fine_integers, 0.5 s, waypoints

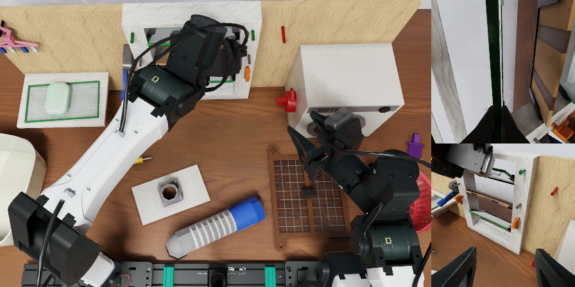R 263 -154 302, 82 54 -20, 55 -84 0, 48. L 439 53 301, 82 1 -57, -57 -1 -82, 5. Camera 13 8 914, 33 0 -94, 0 -100 0
26335,-15361,30216,-20965,-6295,-17128,4763,43899,5257,30050,-16549,16242,-8537,478

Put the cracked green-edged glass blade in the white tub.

26330,-15359,30195,-20954,-6297,-17115,4746,35180,6070,35195,-16747,16089,-8263,0
